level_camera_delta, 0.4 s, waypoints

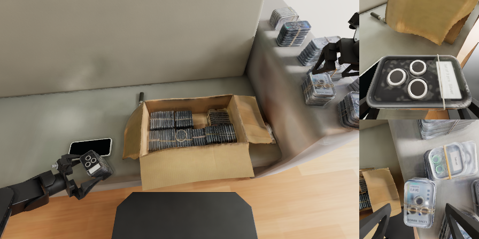R 431 321 347, 3 96 29, 99 0 -12, 79. L -313 585 142, 64 51 57, 66 0 -75, 99. Base. Camera 644, 0 86 51, 100 0 0

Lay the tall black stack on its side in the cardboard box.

R500500500500500500501 L506505506501500499445 B500500500
